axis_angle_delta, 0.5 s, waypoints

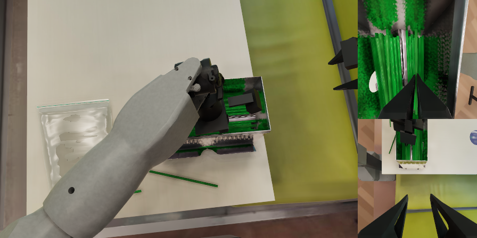R 529 -266 254, 9 44 -89, 100 -1 9, 48. L 486 -43 104, -19 -28 -94, -98 3 19, 4. Camera 305 96 844, 27 -8 -96, -10 -99 5

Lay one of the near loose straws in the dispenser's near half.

right gripper: 5.0
left position: 0.7 0.5 -1.3; rotation: 0.63 0.66 0.41 1.8; gripper: 0.0
